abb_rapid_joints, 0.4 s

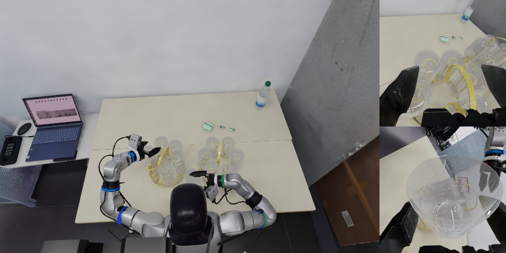R joints -17 -59 7 -42 12 -15 49, 188 -18 208, 14 95 -27, 48 18 86, 74. L joints -60 76 -11 7 -90 69 -19, 355 162 256, 62 -66 -42, -58 -75 31, 81. Camera -129 -6 1128, 55 -1 -83, -6 -100 -3
T_ROB_R: MoveAbsJ [-16.9,-58.5,6.7,-41.8,11.9,-14.7,49.1], vmax, fine, tool0;
T_ROB_R: g_MoveTo 74.2;
T_ROB_L: MoveAbsJ [-60.5,75.8,-10.6,6.9,-90.5,68.6,-19.4], vmax, fine, tool0;
T_ROB_L: g_MoveTo 81.2;

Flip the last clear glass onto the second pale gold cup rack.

T_ROB_R: MoveAbsJ [-22.9,-57.2,2.1,-37.0,0.1,-24.7,46.8], vmax, fine, tool0;
T_ROB_R: g_MoveTo 58.3;
T_ROB_L: MoveAbsJ [-71.7,68.2,-18.1,18.9,-86.8,74.0,-35.9], vmax, fine, tool0;
T_ROB_L: g_MoveTo 81.8;
